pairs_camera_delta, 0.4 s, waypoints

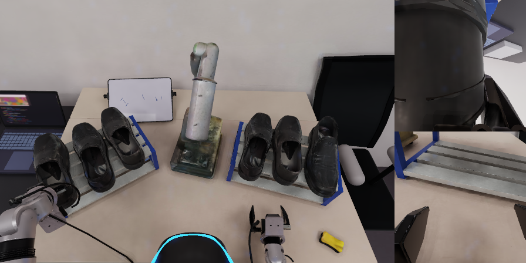R 234 259 794, 9 -64 77, 99 -3 -14, 86. L -434 161 663, -49 -5 87, -81 40 -43, 7. Camera 837, 2 -61 -79

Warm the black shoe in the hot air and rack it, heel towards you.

R: position x=+0 y=+0 z=+0 | L: position x=+7 y=+3 z=+12 rotation rx=+0.7 ry=+1.6 rz=+0.0 grip=-7
